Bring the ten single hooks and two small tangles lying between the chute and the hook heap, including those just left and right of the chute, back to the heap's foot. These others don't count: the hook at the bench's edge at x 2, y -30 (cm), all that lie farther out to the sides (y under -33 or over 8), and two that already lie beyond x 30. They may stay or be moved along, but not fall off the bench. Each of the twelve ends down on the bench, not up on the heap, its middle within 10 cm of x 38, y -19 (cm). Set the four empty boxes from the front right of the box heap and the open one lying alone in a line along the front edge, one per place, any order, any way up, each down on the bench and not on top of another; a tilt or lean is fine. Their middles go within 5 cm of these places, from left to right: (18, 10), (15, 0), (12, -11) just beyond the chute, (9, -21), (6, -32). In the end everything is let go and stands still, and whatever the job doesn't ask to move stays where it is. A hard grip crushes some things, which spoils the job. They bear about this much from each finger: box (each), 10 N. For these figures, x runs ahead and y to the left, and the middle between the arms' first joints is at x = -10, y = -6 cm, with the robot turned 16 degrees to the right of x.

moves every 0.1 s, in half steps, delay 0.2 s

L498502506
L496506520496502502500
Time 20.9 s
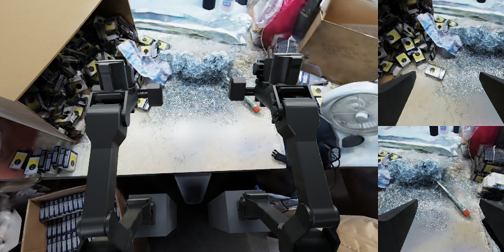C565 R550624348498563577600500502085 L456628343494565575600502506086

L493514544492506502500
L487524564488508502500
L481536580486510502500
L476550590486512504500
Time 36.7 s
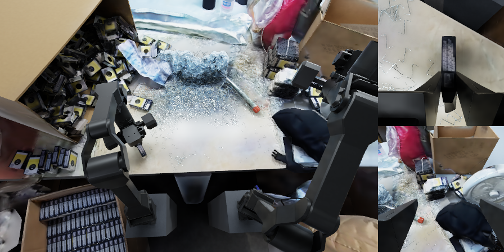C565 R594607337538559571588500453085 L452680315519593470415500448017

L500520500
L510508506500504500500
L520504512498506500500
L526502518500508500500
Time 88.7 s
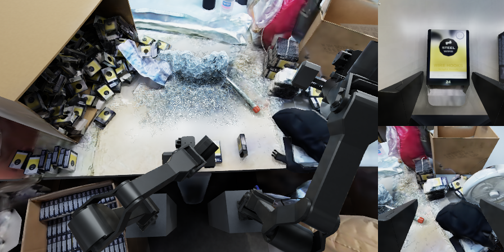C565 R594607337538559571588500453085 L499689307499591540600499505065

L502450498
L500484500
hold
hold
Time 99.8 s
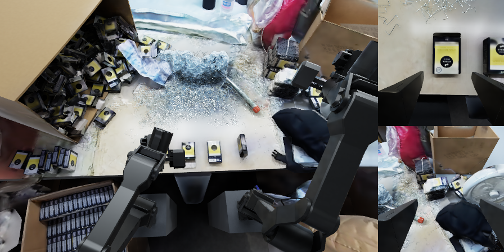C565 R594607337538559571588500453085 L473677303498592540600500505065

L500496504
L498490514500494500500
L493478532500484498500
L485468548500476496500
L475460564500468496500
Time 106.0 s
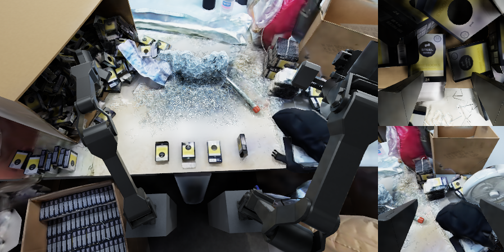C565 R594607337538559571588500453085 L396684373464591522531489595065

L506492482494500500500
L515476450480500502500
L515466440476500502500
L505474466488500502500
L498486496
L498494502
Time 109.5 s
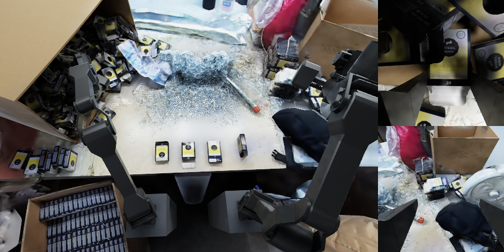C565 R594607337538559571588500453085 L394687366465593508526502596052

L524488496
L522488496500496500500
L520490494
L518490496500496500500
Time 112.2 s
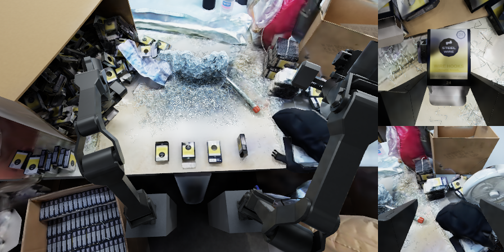C565 R594607337538559571588500453085 L419671345474595516558502581052

L553512421502546498500
L553520421502546500500
L553526421504546502500
L553530425506546502500
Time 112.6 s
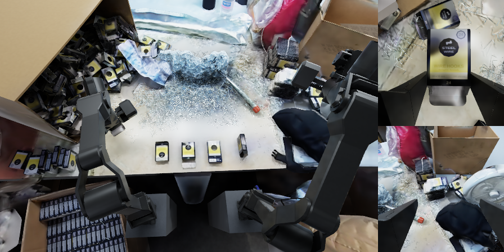C565 R594607337538559571588500453085 L430673328484596525583499556052

L549536429506542502500
L545538437506540502500
L541540443504536504500
L537538451506532504500
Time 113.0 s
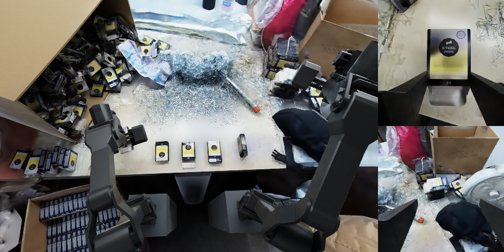C565 R594607337538559571588500453085 L440679313492594532596498529052

L533536457504528504500
L525530468504522502500
L518522478504516502500
L510514488504510502500
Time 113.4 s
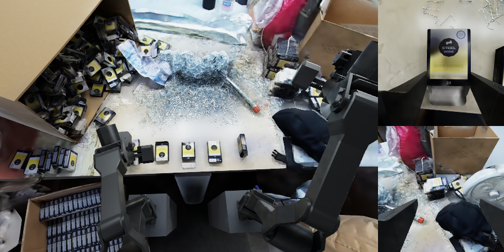C565 R594607337538559571588500453085 L446686305497593536600500509052

L504506496
hold
hold
hold
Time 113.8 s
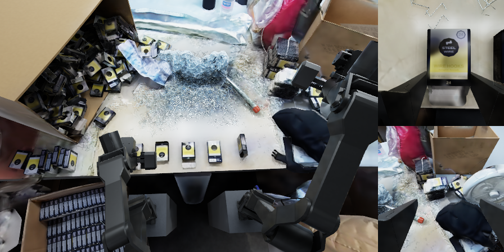C565 R594607337538559571588500453085 L448688303498593538600500505052

hold
L500508498
L500524500
L500528500
L500516500
L500506498
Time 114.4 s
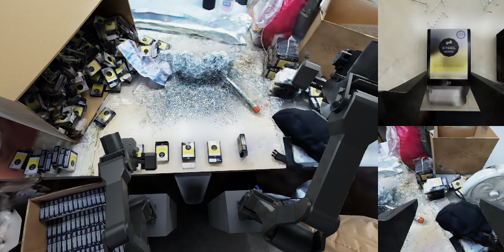C565 R594607337538559571588500453085 L448691303498592538600500505053

L502504498
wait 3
L500502498498500500514
L500502498498500500514
L500500500500500500507
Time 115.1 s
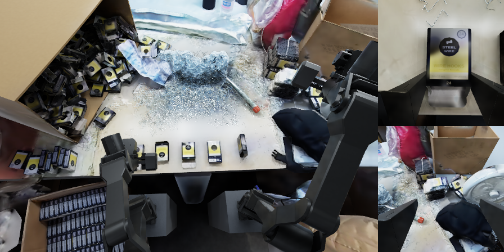C565 R594607337538559571588500453085 L448692303498592538600500505059

hold
hold
hold
hold
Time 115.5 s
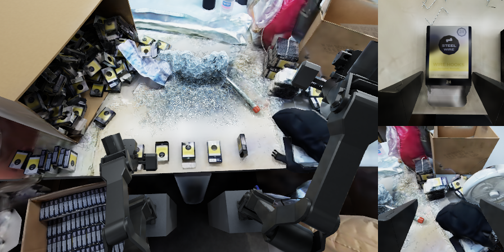C565 R594607337538559571588500453085 L448692303498593538600500505065

L500478500
L500456500
L498432500
L500422500
L500450498
L500482500
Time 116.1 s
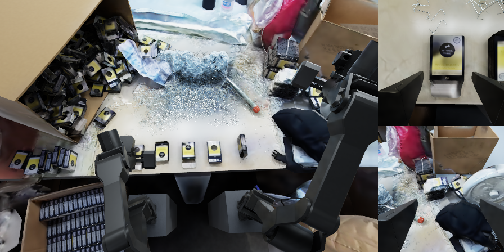C565 R594607337538559571588500453085 L448680303498593538600500505065

hold
hold
hold
hold
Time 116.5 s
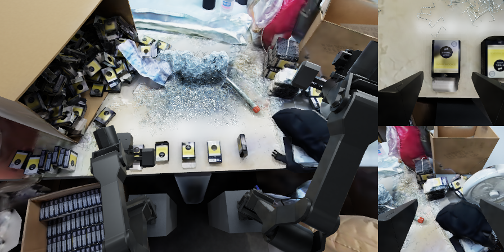C565 R594607337538559571588500453085 L448678303498593538600500505065

hold
hold
hold
hold
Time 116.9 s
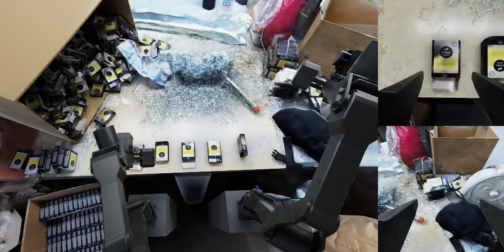C565 R594607337538559571588500453085 L448678303498593538600500505065

hold
hold
hold
hold
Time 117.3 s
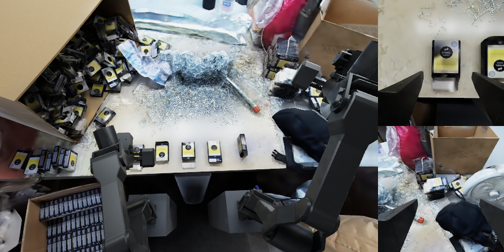C565 R594607337538559571588500453085 L448678303498593538600500505065

done
